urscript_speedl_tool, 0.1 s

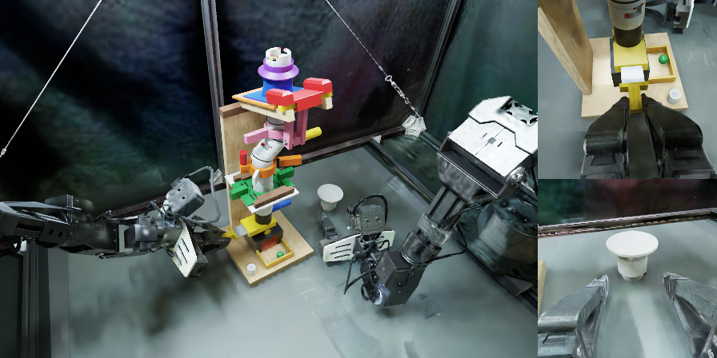R 157 604 551, -26 8 96, 97 0 26, 53. L -81 556 444, 75 50 43, 49 0 -87, 11. Camera 633, 1 67 74, 100 -1 0

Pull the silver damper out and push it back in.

speedl(in_tool([0.000, 0.000, 0.000, 0.00, 0.00, 0.00]), a=5) # right
rq_move(56) # right
speedl(in_tool([-0.003, 0.002, -0.004, 0.00, 0.00, 0.00]), a=5) # left
rq_move(224) # left
